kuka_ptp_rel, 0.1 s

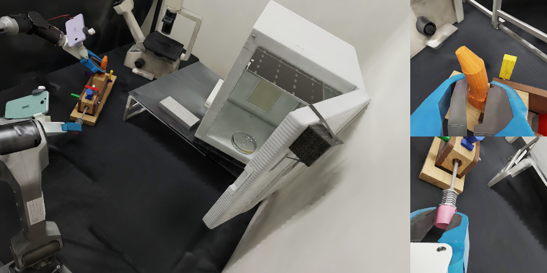R joints 73 104 -52 -84 54 -142, 355 11 64, 88 1 -48, 36 -66 66, 26. L joints 10 131 -115 -54 47 -150, 657 180 100, 68 -53 -51, -62 -78 -3, 22. Camera -174 -509 867, 74 13 -66, 47 -80 37

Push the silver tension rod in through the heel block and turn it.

R: PTP_REL {A1 0.58, A2 -0.35, A3 0.77, A4 0.31, A5 0.52, A6 0.03}
R: GRIP(8.5)
L: PTP_REL {A1 0.04, A2 0.10, A3 -0.06, A4 -0.04, A5 0.04, A6 0.07}
L: GRIP(5.4)
